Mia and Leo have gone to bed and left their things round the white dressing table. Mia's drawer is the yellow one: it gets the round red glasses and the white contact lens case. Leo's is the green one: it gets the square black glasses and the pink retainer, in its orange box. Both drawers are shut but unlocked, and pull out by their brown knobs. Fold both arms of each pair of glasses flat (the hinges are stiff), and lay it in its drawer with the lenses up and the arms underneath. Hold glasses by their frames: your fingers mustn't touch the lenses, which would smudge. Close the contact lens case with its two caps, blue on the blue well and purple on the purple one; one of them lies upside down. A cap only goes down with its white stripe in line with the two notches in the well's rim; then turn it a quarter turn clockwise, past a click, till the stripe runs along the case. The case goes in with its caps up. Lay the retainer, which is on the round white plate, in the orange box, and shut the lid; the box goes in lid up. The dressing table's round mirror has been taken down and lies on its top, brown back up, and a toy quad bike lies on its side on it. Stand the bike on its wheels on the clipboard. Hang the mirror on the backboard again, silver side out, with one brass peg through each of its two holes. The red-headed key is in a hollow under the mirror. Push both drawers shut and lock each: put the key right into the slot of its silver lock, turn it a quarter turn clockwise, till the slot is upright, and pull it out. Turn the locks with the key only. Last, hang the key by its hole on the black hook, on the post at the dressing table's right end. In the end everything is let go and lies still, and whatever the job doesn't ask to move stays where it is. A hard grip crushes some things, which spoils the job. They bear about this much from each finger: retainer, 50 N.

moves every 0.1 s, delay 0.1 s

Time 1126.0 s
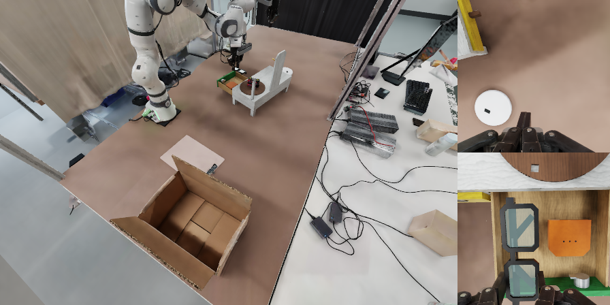C554 R511678560500600500428500430040e426555495 L575637628500600500449499586001e511549727

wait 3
R500499498
R500499498
R500499498
R499499499
hold
hold
R499513499
R499528499
R499541500
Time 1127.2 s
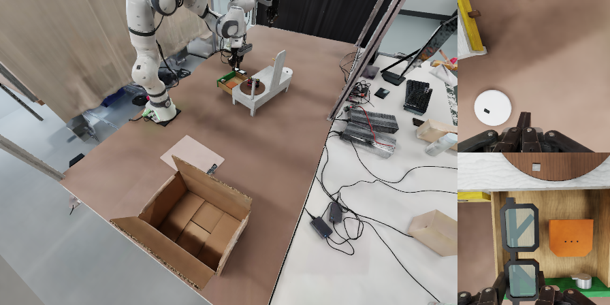C554 R511679560500600500428500431040e428556495 L575637628500600501449499586001e511549727

R500551501 L500499498
R500548503 L500499498
R501541504 L500499498
R501531504 L500499498
R502524504 L500499498
